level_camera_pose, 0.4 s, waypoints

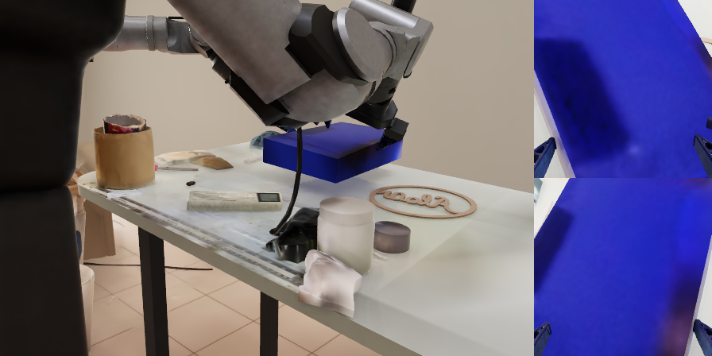R 171 181 970, 0 63 78, 89 35 -29, 103. L 82 181 1051, 77 64 -4, 30 -42 -86, 103. Camera 283, 0 27 96, 100 -1 0
R543545493500563578589535471103 L521545513577564496530458414103

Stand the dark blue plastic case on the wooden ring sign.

R542544492498561579589537473103 L524543509578562493527456414103
